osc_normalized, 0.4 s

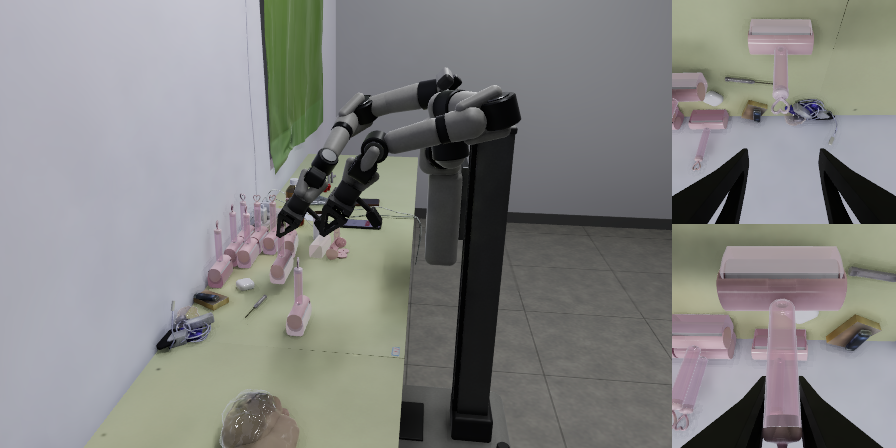R 450 130 176, 52 -4 -85, 1 100 -4, 22. L 278 360 283, 50 1 -87, -1 100 0, 49. Camera 28 1791 825, 14 -93 -34, -99 -15 0

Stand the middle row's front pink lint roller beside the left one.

[-0.506, 0.438, -0.066, 0.057, 0.033, -0.007, 0.75, 0.000, 0.000, 0.000, 0.000, 0.000, 0.000, -0.11]
